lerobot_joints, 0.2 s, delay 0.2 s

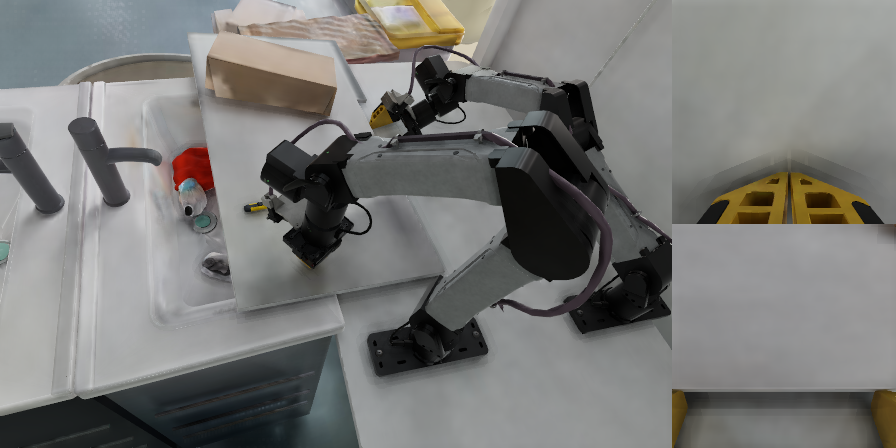R joints 20 160 136 -45 -54 -64, 500 128 11, -8 84 -54, 100 8 -1, 94. L joints 44 82 48 -50 1 6, 179 362 58, 9 6 -99, 60 -80 1, 0. Camera -171 467 663, 55 -22 -81, -22 -97 11
{"right_j1.pos": 19.9, "right_j2.pos": 160.1, "right_j3.pos": 136.5, "right_j4.pos": -45.2, "right_j5.pos": -54.1, "right_j6.pos": -63.7, "right_grip.pos": 100, "left_j1.pos": 43.7, "left_j2.pos": 82.3, "left_j3.pos": 47.8, "left_j4.pos": -50.0, "left_j5.pos": 1.4, "left_j6.pos": 6.4, "left_grip.pos": 0}

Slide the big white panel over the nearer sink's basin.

{"right_j1.pos": 23.6, "right_j2.pos": 159.8, "right_j3.pos": 135.6, "right_j4.pos": -43.4, "right_j5.pos": -54.8, "right_j6.pos": -62.2, "right_grip.pos": 100, "left_j1.pos": 46.6, "left_j2.pos": 85.4, "left_j3.pos": 48.7, "left_j4.pos": -49.2, "left_j5.pos": 0.7, "left_j6.pos": 7.7, "left_grip.pos": 0}
